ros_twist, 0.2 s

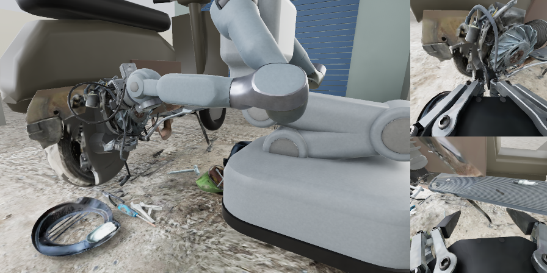R 414 -456 371, 76 31 -58, 36 -93 -2, 101. L 415 323 412, 88 -33 -34, -31 -94 11, 6. Camera -317 909 551, 49 -83 -26, -86 -51 -1

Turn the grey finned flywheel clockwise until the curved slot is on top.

right_twist: {linear: {x: 0.000, y: 0.000, z: 0.000}, angular: {x: 0.00, y: 0.00, z: 0.00}}
right_gripper: {position: 0.101}
left_twist: {linear: {x: 0.033, y: -0.219, z: 0.036}, angular: {x: -0.39, y: -0.34, z: 0.11}}
left_gripper: {position: 0.000}
